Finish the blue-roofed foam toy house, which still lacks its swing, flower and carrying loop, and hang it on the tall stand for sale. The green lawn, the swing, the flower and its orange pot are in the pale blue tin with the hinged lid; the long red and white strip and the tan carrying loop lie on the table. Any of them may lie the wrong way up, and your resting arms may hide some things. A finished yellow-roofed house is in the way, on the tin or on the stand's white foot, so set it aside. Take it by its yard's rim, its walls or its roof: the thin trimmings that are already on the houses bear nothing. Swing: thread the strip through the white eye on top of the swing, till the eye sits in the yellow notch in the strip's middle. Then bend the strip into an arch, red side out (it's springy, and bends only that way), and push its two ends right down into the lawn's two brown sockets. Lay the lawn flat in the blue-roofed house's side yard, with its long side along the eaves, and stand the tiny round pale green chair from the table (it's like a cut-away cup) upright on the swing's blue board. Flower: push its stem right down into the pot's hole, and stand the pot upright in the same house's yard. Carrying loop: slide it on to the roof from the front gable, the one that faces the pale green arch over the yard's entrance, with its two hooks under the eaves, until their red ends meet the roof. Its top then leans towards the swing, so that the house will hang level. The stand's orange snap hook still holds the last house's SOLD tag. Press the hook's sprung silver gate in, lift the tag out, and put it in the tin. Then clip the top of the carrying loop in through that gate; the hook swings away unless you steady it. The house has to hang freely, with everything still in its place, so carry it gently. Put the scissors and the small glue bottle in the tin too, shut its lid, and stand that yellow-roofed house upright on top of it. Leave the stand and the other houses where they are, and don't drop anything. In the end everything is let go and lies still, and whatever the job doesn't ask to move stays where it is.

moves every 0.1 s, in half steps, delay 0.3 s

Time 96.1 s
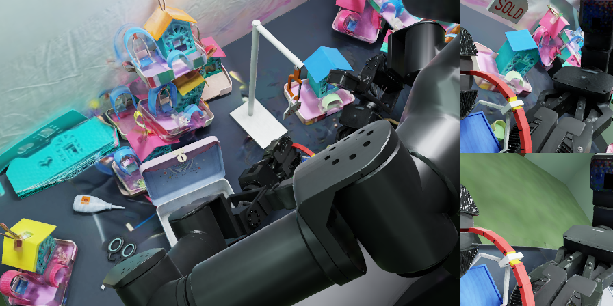C563 R554746360456540420446559559004e656681395 L534745382549533581555560442004e482662278

R486500513525492528497 L497506492473494472497
R484502513525492524497 L497506494473494474497e504500489
R488502510520494521497 L497504494478494478497e504502489
R489502508515494518497 L497502494482494481497
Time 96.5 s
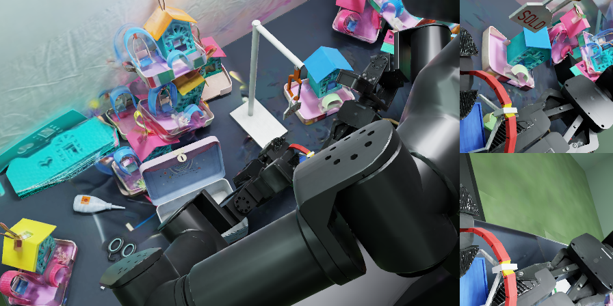C563 R551747363451546426432534565004e659680396 L533746381552538576568535436004e481661278

R494500503508496509497 L499502496490498490497
R494500503505498507497 L501502496493500493497
R491500508510498510497 L501502496490498490497
R491500508510496512497 L500500498488498488497
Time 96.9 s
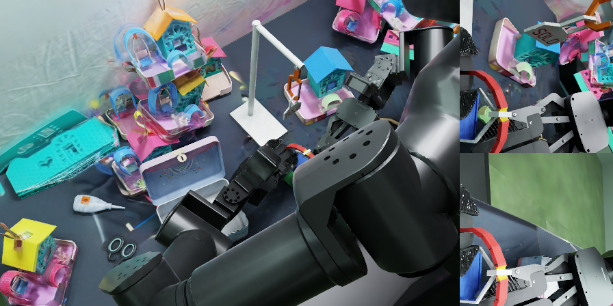C563 R549747365448549430426516566004e660679397 L532747381555541573575516435004e481661277

R491500508510496512497 L499500496488498488497
R491500508510496512497 L500500498490498488497
R495500505505498507497 L499502496495500493497
hold
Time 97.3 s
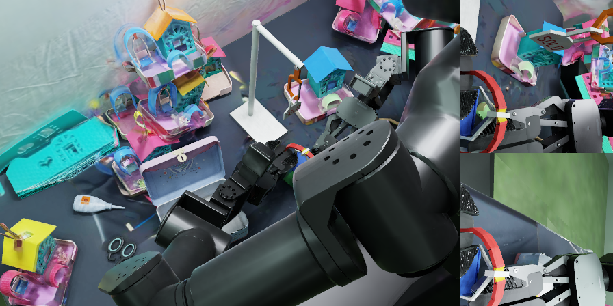C563 R548747366446550432424506565004e660679397 L532747381556542572577506436004e481661277

hold
L504502497
R496500503 L504502497
L502502498
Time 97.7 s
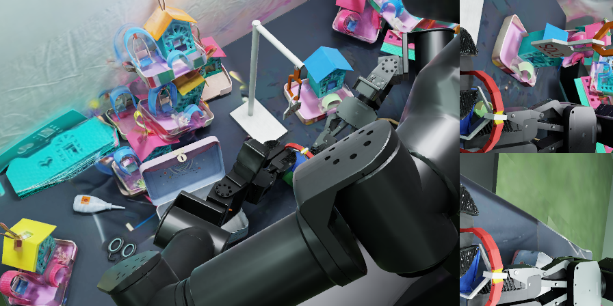C563 R547747367445550433423500564004e660678397 L532747381557542571578501437004e481661277

L501502496
L501502496
L501502496
L501502496
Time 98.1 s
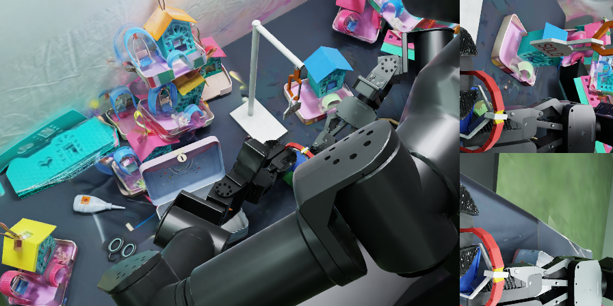C563 R547747367445550433423500564004e660678397 L532747381557541571578501437004e481661277

L501502496
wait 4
R500502498 L500504498
R500504498 L500506498
R500508498500502500497 L500506498
R498510500 L502504500502502500497
R500506500
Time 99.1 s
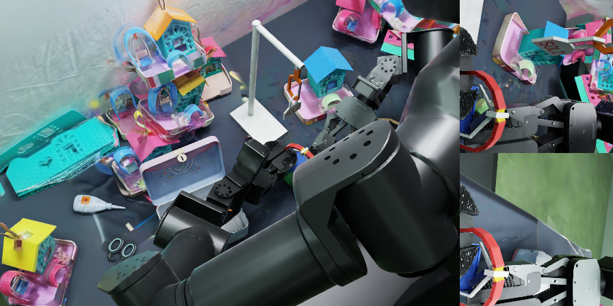C563 R547747367445549433423500564004e659679397 L532747380557542570577501437004e481661277

hold
hold
hold
R500506500 L500504502
